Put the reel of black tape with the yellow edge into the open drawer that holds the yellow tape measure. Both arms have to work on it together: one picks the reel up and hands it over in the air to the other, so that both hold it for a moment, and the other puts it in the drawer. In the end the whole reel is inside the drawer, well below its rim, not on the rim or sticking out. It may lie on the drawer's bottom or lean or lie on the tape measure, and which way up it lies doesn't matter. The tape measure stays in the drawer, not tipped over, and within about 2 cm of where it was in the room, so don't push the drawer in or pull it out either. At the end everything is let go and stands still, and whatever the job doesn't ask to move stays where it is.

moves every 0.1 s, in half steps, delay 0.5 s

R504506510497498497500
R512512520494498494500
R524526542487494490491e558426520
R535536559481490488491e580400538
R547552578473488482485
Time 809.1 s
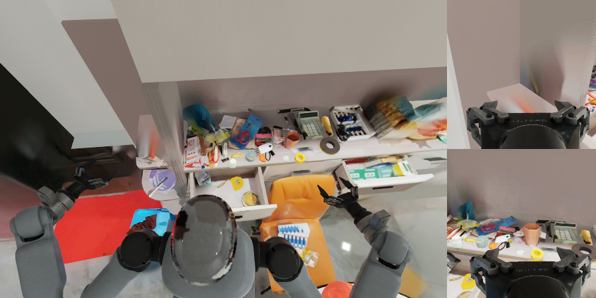C559 R606710339468529590595503532102e594721199 L382704353542527587590502456102e378715208

R557556591470488480489
R556556595470484480484
R558556596470486480489e583440637
R559556598471488481484e567456647
R559556598471486481489
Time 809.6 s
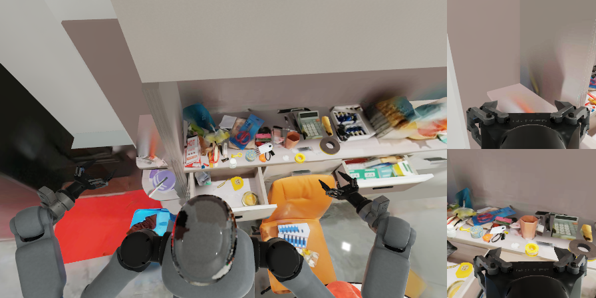C559 R612716348466541585593499537093e606709206 L382704353542527587590502456102e378715208

R560554599471486481484
R558550599471488481489
R549544588474490484487
R543536577480490486492
R532524553487494490493
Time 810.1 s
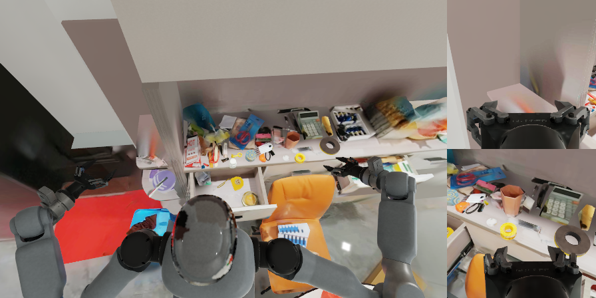C559 R625730370467566567587494549074e627695235 L382704353542527587590502456102e378715208

R521516533491498495500e490476557
R512506514e495478523
R507500504
hold
hold
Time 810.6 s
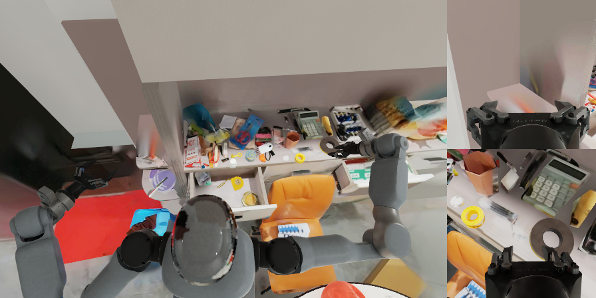C559 R639743393474586543578493562052e631693277 L382704353542527587590502456102e378715208

hold
R499510507
R498518514
R492534520
R486544526
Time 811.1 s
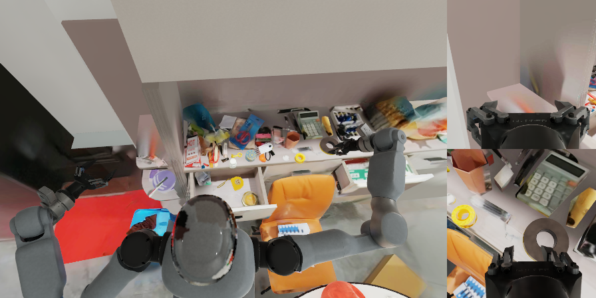C559 R641744396475588541578493563050e630690283 L382704353542527587590502456102e378715208

R486544520
R489538514
R493526510e499490507
R494518506e499486504
R501508501500500500460
R500504503500500500460
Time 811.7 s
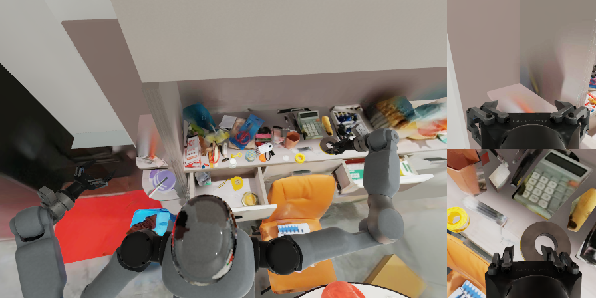C559 R639751400475588541578493562050e629691286 L382704353542527587590502456102e378715208

R501502501500500500461
R500502500500500500476
R500502500500500500476
R500502500500500500476
R498496496 L510500498503504503500
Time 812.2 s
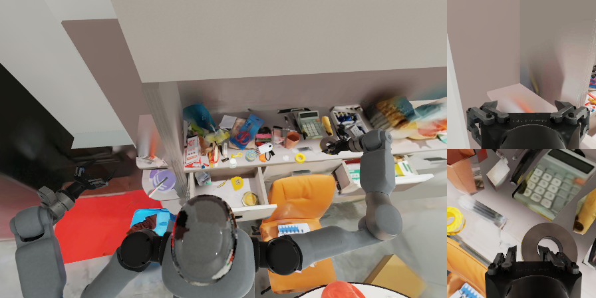C559 R638756402475588541578493562039e629690288 L382704353542527587590502456102e378715208

R497490494 L518502495504510504500
R494474486 L542504490510520507500e500476492
R488462480 L559504487516528510500e498482496
R481448474 L576512481519536512492
R475440468501498501490 L587510481523540516492
R462442464506492506490 L591510479524542518490
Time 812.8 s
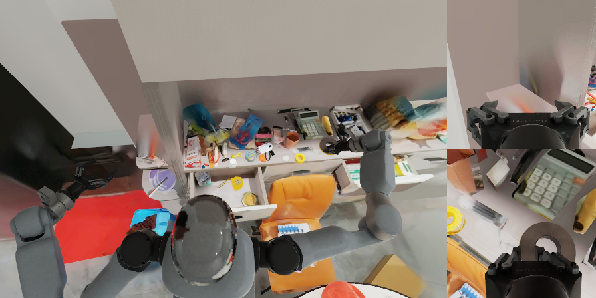C559 R638756402475588541578493562025e629690287 L383704353544526586589504454102e378715208

R452452460507488507490 L594508479524544515495
R434468454510484510490e507502438 L593508478524544515493
R420476451513480512490e505508433 L593510478524544518495
R415492447513476515490 L593508478524544518493e459490546
R410496447515474517490 L594508476523544516495e455482551
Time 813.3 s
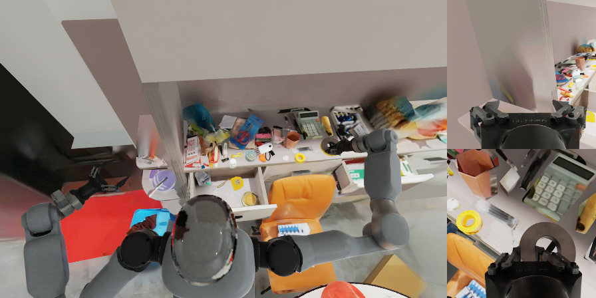C559 R634745395474587541577494563025e631689280 L401706348565519573569524432094e376715210

R408500446515474517490 L593512475523544516493
R407498444515474517490 L593510475524544518495
R410500444513474515490 L594510479526542519493
R408500443513474515490 L597512479526540519495e452464582
R407500444515474517490 L606512488529536522493e454458589
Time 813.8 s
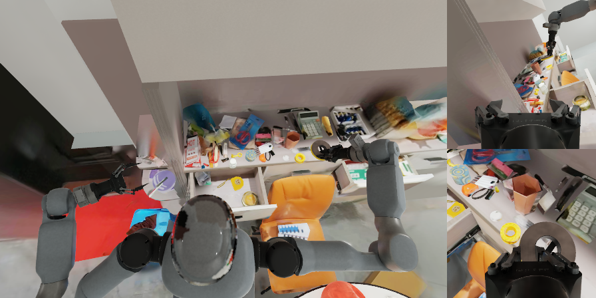C559 R615739384457579544566495575024e632691265 L425708343587517547533550420085e367716222

R407500444515474517490 L613514494532532525495
R408502443515474517490 L620512498535530525493
R408500443515474517490 L625516503537528527495
R408502443512474517490 L626516504539526526493
R407500444512474517490 L626514501539526526495
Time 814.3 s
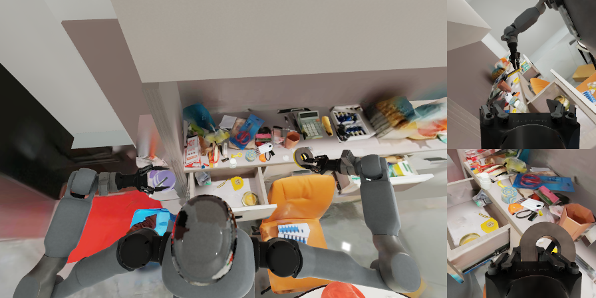C559 R594738372438566542550493586024e631695253 L447710338595524519497569428076e356712238

R407500444515474517490 L625516503537526527493
R408500443515474517490 L625514505539524529495
R410500444512474517490 L622514508540524527493
R412498447512476517490 L622512508539526526495
R425498454510480512490 L606510513533520523494
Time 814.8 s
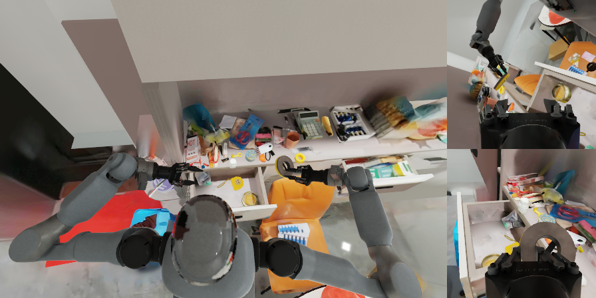C559 R570738358420550533530486594024e629697245 L477714341590543508464583458066e348698271

R438500460507482510490 L594506515532516519500
R458498474506488508490 L564502511522512512500
R473500482503492506490 L540498508512508508500
R486500492 L517498508506502503500
R493498496 L506496506
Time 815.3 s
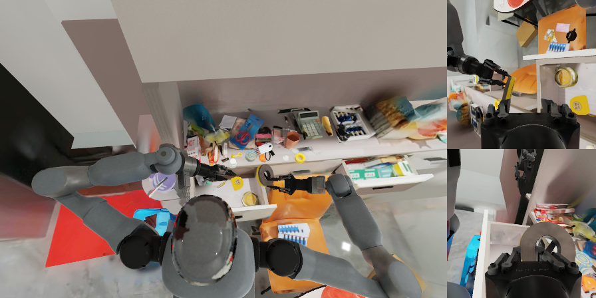C559 R548737345408533519511476597024e629697244 L510719343578562508438578499057e362672316

hold
hold
hold
L511514503
L521528504
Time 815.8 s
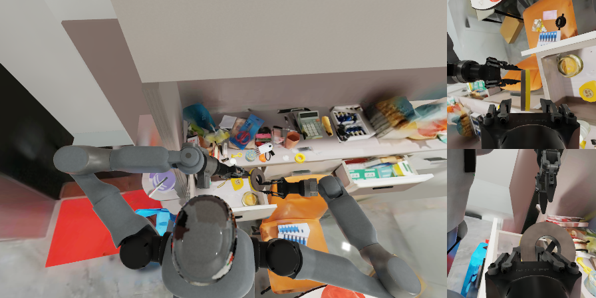C559 R538737339404527511504473596024e630696246 L524720345572569511430570517053e380660332

L533544503499500501488
L541548506499500501488
L534540505499500501486
L523528505499500501492
L511514505500500500460
L503506503500500500463
L501502501500498500476
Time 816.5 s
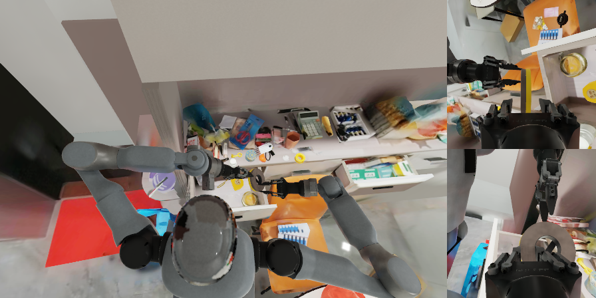C559 R538737339404527511504473596024e630696246 L530726346572568512431570518046e385661336

L497504503499498501488
L497504503499500501488
L497504503499500501488
L497504503
L499504501
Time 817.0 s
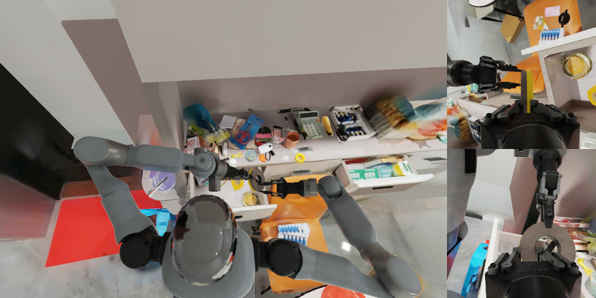C559 R538737339404527511503473596024e630696246 L534730346572568511431570518012e390662340

L499502501
L499502501
hold
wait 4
R501500501500500500522
R503500500500500500522
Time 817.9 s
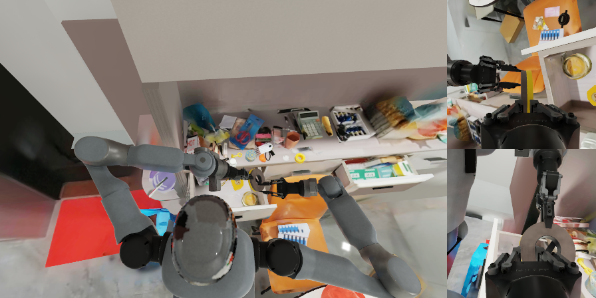C559 R538737339404527511503473596024e630696246 L534731346572569511431570517012e391662340

R503500500500500500518
R501502499500500500506 L506494497
R510496498 L497502497
R517492497 L489512500
R542488499499508499500 L467546497497496500490
R562486496499514499500 L452570496493492502490
R581490497500524500500 L437596487489490503490
R589496496500528500500 L433602489487488502490
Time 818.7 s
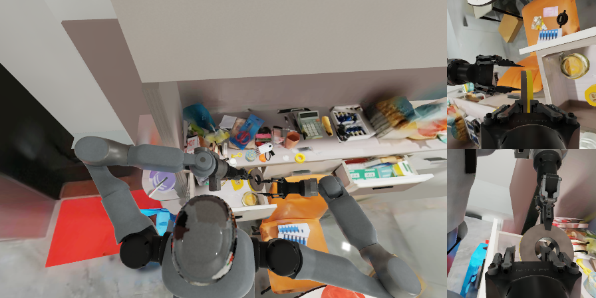C559 R538736339404527511504472596045e630696246 L534732347571569511430569517012e391662340

R571500495500524500500 L429610485485488505490
R548500499500516500500 L432608488486488503490
R521502498500506500500e494490486 L435608490487488502490
R507502501e500486497 L433608489486488503490
L452604490489490503490
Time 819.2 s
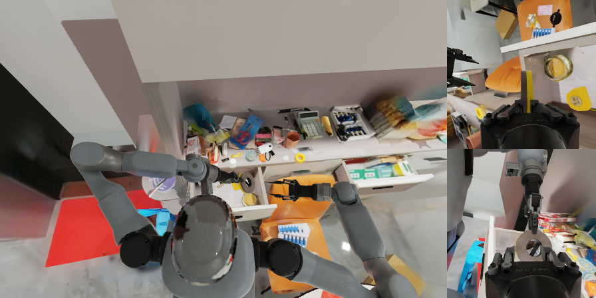C559 R552734338406527522514473595045e626699235 L523747349570570514429570509012e382670337

L470600496493492502490
L486584498494496500490
L496568499
L501540501
L501524499e520488519
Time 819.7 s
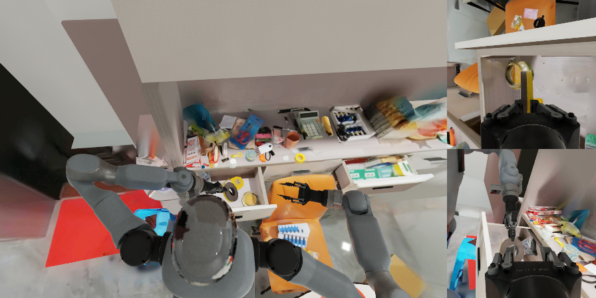C559 R561734337409527530523473593045e623699227 L506775347567573513427568493012e372683331

L500516500500500500514e519480518
Re500488500 L490518499500500503514
Re500488500 L486530498497500511529
L489532497496502518521
L479526496498500517521
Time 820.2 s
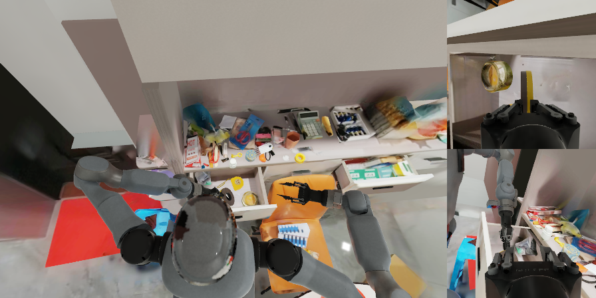C559 R561734337409527530523473593045e623699227 L503792347566574513427567489012e374690334

L472516501500500514512e516476510
L470510494499500507508e503474500
L474502492
L483500492
L497496494
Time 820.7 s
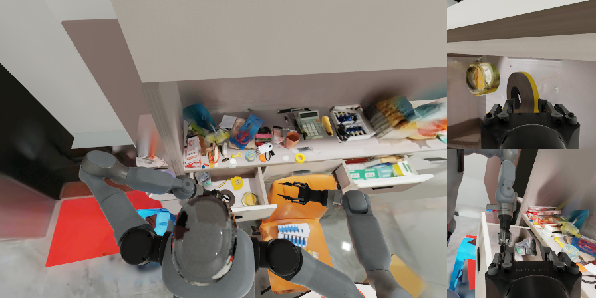C559 R561734337409527530523472593045e623698227 L500798346559580511421560488043e378688338

L503494497
L503496497
L503498497
L503498497
hold
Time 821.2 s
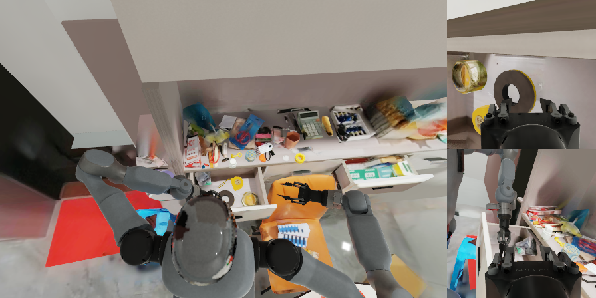C559 R561734337409527530523473593045e623698227 L494801346555583511418556487053e378684337

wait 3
L500488500
L500476500
L497444500
L497418500
L497394500
L494384497500502500500
L494386500
L496392502
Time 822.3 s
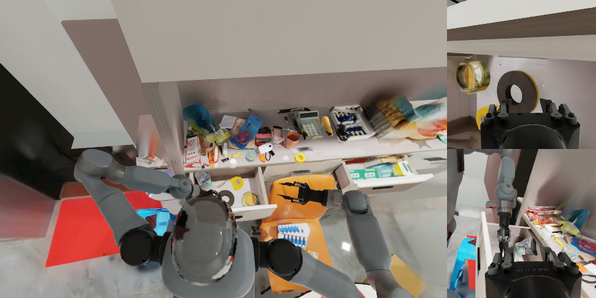C559 R561734337409527530523473593045e623697227 L494798345555582511418557488053e377683336

L497424500
L499450501e484498476
L497478500e490506488
L501490501
hold
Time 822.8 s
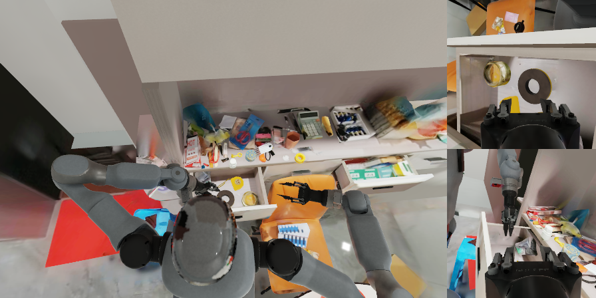C559 R561734337409527530523473593045e623697227 L492770345555583510418556487053e368671324

hold
hold
hold
hold
hold
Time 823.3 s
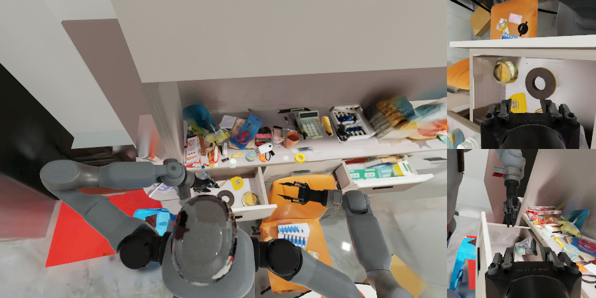C559 R561734337409527530523473593045e623697227 L491762345555583511418556488053e365670319

hold
hold
hold
hold
hold
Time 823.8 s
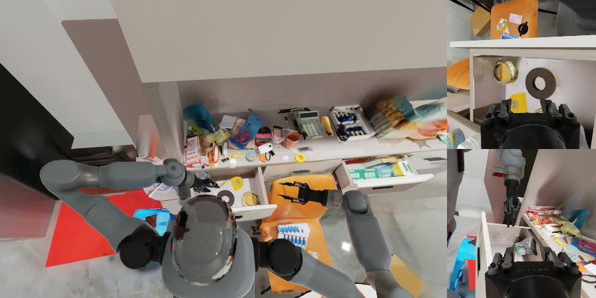C559 R561734337409527530523473593045e623697227 L491761345555583511418556488053e365670319

hold
hold
hold
hold
hold
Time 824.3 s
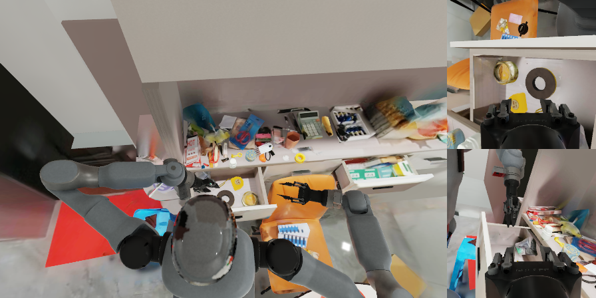C559 R561734337409527530523473593045e623697227 L491761345555583510418556488053e365670319

done
